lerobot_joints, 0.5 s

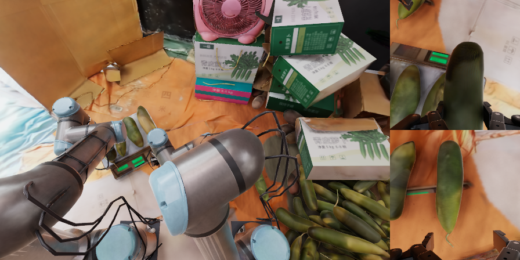R joints 121 -61 124 -153 -90 16, 349 136 128, 1 0 -100, -26 97 0, 88. L joints 100 -82 128 -135 -90 -34, 403 426 245, -1 0 -100, -69 72 0, 57. Camera 26 -18 1126, 45 2 -89, 0 -100 -2
{"right_j1.pos": 120.8, "right_j2.pos": -61.0, "right_j3.pos": 124.0, "right_j4.pos": -153.1, "right_j5.pos": -90.4, "right_j6.pos": 15.7, "right_grip.pos": 100, "left_j1.pos": 99.5, "left_j2.pos": -82.3, "left_j3.pos": 127.8, "left_j4.pos": -135.4, "left_j5.pos": -90.1, "left_j6.pos": -34.1, "left_grip.pos": 65}

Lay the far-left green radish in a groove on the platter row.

{"right_j1.pos": 120.8, "right_j2.pos": -59.1, "right_j3.pos": 138.2, "right_j4.pos": -169.2, "right_j5.pos": -90.4, "right_j6.pos": 20.7, "right_grip.pos": 100, "left_j1.pos": 92.9, "left_j2.pos": -71.6, "left_j3.pos": 113.8, "left_j4.pos": -132.0, "left_j5.pos": -90.1, "left_j6.pos": -27.7, "left_grip.pos": 20}
